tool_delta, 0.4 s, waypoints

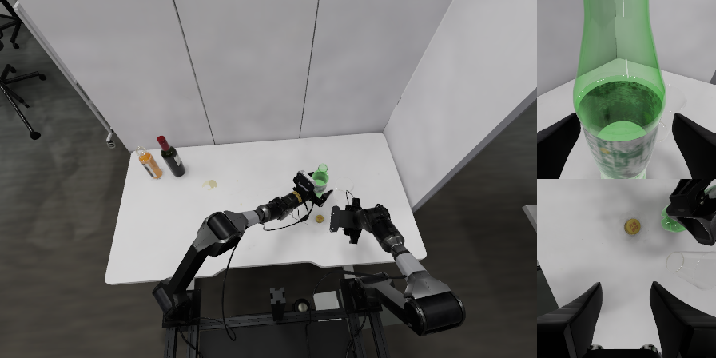R 244 920 365, -11 94 32, 14 -31 94, 49. L 174 946 531, 74 29 61, 64 0 -77, 95. Camera 1068, -2 86 51, 100 3 0

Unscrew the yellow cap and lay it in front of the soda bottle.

R500500500500500500502 L504496438501501500501
